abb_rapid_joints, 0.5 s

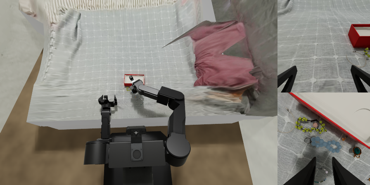R joints -64 13 85 -78 -68 -36 73, 503 -11 68, 16 6 -98, 49 -87 2, 30. L joints -3 -5 1 105 5 -1 -31, 450 221 75, 94 -2 -34, -2 -100 0, 99. Camera -1 0 1235, 38 -3 -93, -4 -100 1
T_ROB_R: MoveAbsJ [-63.7,13.3,85.4,-77.9,-68.5,-35.5,72.9], vmax, fine, tool0;
T_ROB_R: g_MoveTo 29.9;
T_ROB_L: MoveAbsJ [-3.3,-4.6,0.6,104.7,4.6,-0.8,-31.1], vmax, fine, tool0;
T_ROB_L: g_MoveTo 99.0;

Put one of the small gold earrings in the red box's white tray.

T_ROB_R: MoveAbsJ [-65.5,12.3,90.5,-79.1,-74.4,-38.3,74.1], vmax, fine, tool0;
T_ROB_R: g_MoveTo 38.0;
T_ROB_L: MoveAbsJ [-3.5,-4.8,0.8,104.7,4.9,-0.9,-30.9], vmax, fine, tool0;
T_ROB_L: g_MoveTo 98.9;
